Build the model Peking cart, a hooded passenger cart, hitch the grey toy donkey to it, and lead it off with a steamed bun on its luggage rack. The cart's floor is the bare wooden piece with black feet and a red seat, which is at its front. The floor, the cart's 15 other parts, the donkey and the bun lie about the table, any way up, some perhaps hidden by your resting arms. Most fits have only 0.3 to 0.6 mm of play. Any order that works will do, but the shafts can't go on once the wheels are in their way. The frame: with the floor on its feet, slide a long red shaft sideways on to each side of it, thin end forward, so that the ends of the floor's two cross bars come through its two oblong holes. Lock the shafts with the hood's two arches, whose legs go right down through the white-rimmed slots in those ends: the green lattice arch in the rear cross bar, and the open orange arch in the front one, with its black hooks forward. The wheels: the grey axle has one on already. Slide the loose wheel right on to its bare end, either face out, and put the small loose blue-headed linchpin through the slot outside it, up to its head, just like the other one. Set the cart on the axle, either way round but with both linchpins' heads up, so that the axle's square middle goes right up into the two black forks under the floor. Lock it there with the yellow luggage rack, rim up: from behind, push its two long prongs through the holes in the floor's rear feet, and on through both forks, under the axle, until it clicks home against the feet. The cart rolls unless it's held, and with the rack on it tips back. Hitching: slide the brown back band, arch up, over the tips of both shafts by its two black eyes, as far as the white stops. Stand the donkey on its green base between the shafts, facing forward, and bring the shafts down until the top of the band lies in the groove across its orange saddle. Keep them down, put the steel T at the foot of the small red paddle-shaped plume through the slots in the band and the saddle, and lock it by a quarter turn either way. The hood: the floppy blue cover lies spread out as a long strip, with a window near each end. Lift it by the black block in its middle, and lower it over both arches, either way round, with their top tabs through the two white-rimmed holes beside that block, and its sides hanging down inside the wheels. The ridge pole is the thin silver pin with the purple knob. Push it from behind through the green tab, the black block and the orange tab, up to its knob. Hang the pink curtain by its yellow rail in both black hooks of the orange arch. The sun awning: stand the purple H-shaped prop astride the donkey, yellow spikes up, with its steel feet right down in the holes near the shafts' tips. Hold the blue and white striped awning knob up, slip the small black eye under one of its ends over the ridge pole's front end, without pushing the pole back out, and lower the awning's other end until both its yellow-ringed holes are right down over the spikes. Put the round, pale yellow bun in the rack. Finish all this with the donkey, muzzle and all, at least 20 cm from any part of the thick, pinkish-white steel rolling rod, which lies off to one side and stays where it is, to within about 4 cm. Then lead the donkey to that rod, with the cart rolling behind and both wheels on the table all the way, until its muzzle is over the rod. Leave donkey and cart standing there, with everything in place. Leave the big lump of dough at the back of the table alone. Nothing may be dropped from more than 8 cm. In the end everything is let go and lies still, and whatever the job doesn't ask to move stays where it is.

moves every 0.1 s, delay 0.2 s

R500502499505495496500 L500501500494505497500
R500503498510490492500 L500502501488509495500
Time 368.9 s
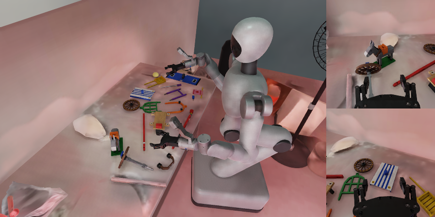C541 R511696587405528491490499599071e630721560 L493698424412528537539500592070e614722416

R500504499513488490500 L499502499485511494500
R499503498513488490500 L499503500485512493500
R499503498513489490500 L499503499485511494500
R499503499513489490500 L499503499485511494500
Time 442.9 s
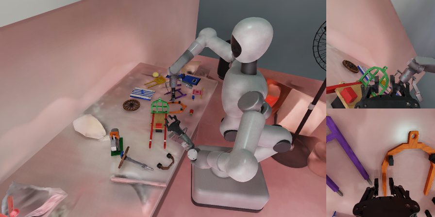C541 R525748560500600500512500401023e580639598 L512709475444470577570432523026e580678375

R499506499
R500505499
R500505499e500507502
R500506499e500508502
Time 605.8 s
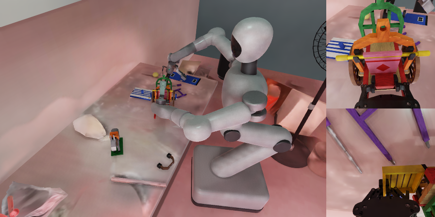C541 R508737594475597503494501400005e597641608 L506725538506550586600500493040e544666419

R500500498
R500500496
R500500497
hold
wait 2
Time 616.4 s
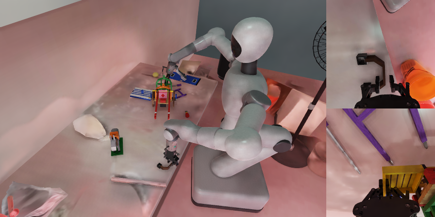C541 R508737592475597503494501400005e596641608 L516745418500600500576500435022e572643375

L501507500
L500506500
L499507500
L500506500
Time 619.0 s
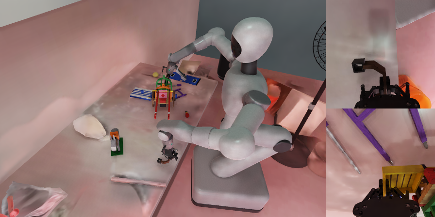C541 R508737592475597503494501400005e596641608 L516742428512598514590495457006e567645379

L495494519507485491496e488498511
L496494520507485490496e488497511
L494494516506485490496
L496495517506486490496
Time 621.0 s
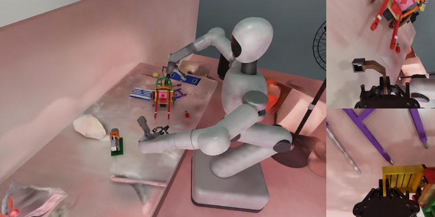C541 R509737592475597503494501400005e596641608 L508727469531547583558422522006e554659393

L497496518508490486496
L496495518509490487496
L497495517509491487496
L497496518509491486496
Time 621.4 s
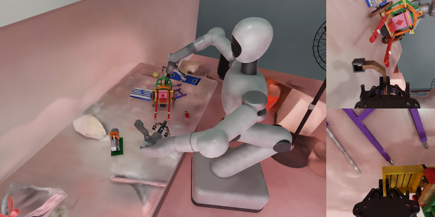C541 R509737592475597503494501400005e596641608 L506724477525530592538409519006e554665394

L497496518510491486496
L498496518510492487496e507521500
L498497516508493488496e507519499
L499497512507494491496
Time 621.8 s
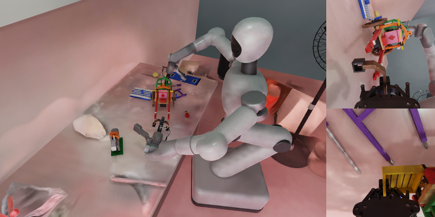C541 R509737592475597503494501400005e596641608 L504722484517512598517402509006e555671395

L501498510505496494496
L501498509504497495496
L500498508503498496496
L501499508502499497496
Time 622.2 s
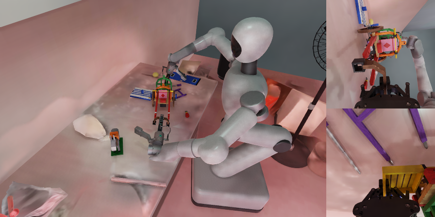C541 R509737592475597503494501400005e596641608 L503720488510503599506400502006e557676395

L501499507503498497496
L501499507503498496496
L501499507502498496496
L501499505
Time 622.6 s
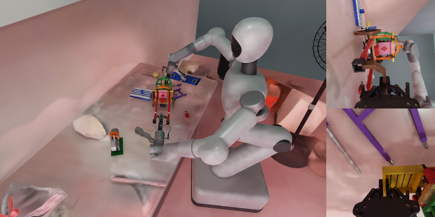C541 R509737592475597503494501400005e596641608 L503720491507498600501400498006e557677396

L502500502
hold
hold
hold
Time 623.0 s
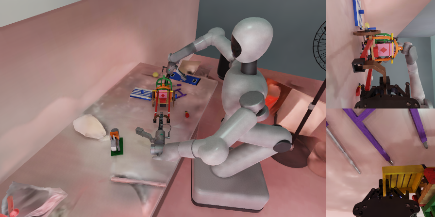C541 R509737592475597503494501400005e596641608 L503719492506497600499400497006e557678396

L501499501
L501499502
L500499503
L500499503
L500499504
L500499504
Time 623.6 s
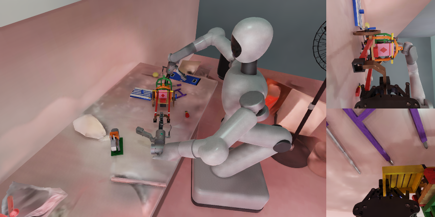C541 R509737592475597503494501400005e596641608 L503719493506497600499400497006e557678396

L501499504
L501499504
L501499507
L500500510
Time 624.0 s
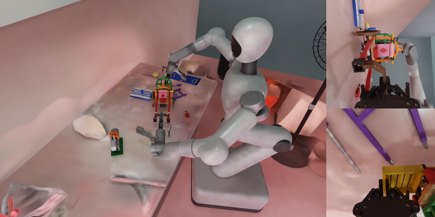C541 R509737592475597503494501400005e596641608 L503719494506497600499400497006e557678396

L501499511
L501500510
L502500510
L502500511
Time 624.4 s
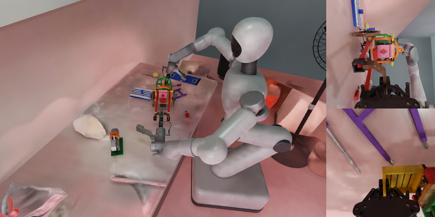C541 R509737592475597503494501400005e596641608 L503719498506497600499400497006e556678398

L502500511
L502500511
L502500510
L502500508
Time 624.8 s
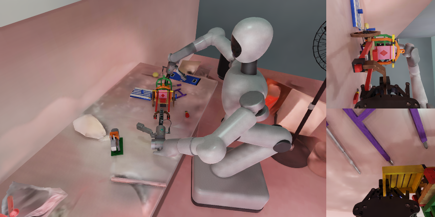C541 R508737592475597503494501400005e596641608 L503719502506497600499400497006e556679399

L501500507
L501500507e502508503
L501500507e502509503
L501500507
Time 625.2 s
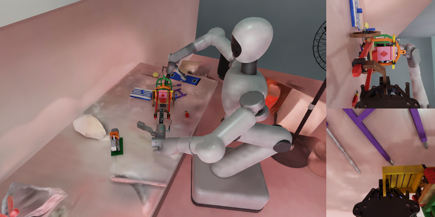C541 R508737592475597503494501400005e596641608 L504719505506498600500400498006e556680400

L501500505
L501500502
hold
hold
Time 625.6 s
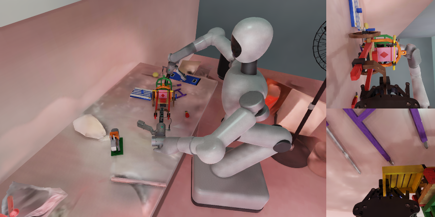C541 R509737593475597503494501400005e596641608 L504719506506497600499400497006e556681401

L501500501500501500514
L501500501500501500509
L500500501500500500507
hold
hold
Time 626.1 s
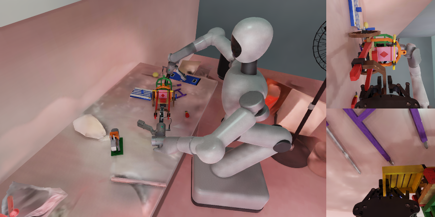C541 R509737593475597503494501400005e596641608 L504719506507497600499400497014e556681401

hold
L500501497
L500501495
L500501492
L500501491
L500501488
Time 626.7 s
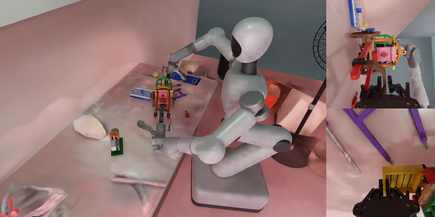C541 R509737593475597503494501400005e596641608 L504719505506497600500400497014e556681400

L499502487
L499502489
L499502491
L499501491
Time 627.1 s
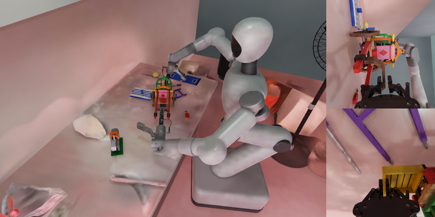C541 R509737593475597503494501400005e596641608 L504719501506497600499400497014e557681399

L499501491
L499501492
L499501492
L499501493
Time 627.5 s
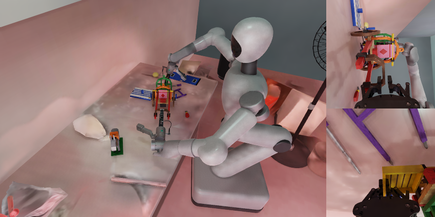C541 R509737593475597503494501400005e596641608 L504719498506497600499400497014e557680397

L499501496
L499501498
hold
hold
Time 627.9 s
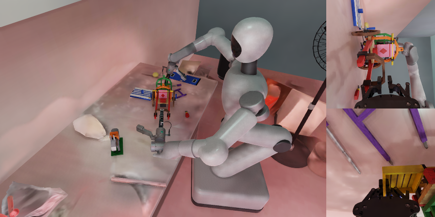C541 R509737593475597503494501400005e596641608 L503719496506497600499400497014e558680397

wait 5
L492502493493497502513
L483505485486493505513
L477502480484492506509
L479502481484492506500
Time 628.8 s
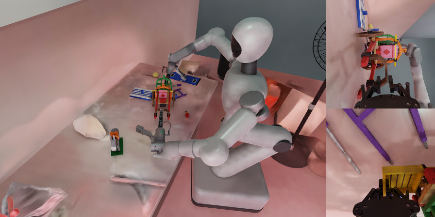C541 R509737593475597503494501400005e596641608 L500721494501508600502400508025e559677394

L479502481484492506500
L479503481484492506500e510492485
L479503481484492506500e510496488
L479502482485491506500
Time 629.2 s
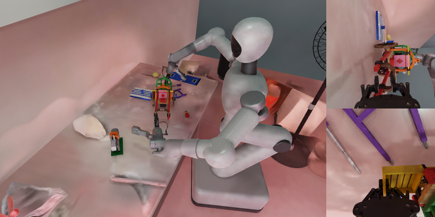C541 R509737593475597503494501400005e596641608 L491724486489532594508406533027e561671387

L479502482485491506500
L479500482485492506500
L479501482485492506500
L479503482484492506500e503501498
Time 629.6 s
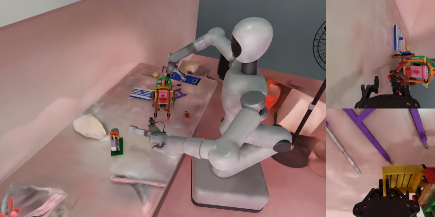C541 R509737593475597503494501400005e596641608 L482726478474551582510417555027e563669384

L480503482484492506500e502504500
L479502483485492506500
L480503483485492505500
L479502484485492506500
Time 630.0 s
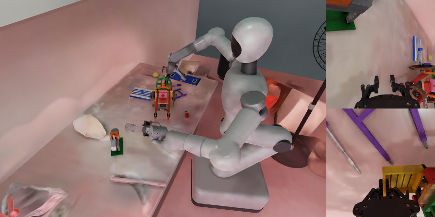C541 R509737593475597503494501400005e596641608 L473728469460566564509433574027e563667384

L480503484484493506500
L480503484484493505500e493506509
L480503484484492506500e492508511
L480504484485491506500
